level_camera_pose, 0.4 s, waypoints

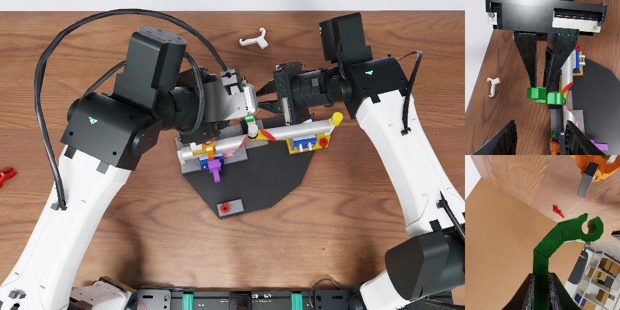R 39 630 318, -84 53 9, 20 45 -87, 12. L -6 563 279, 61 68 40, 20 36 -91, 34. Camera 908, 0 95 32, 100 0 0
R510657330416553509520545413012 L498641320561568540520536409034

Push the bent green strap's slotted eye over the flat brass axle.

R510657329416553509520545413000 L498641320561568540520535409034
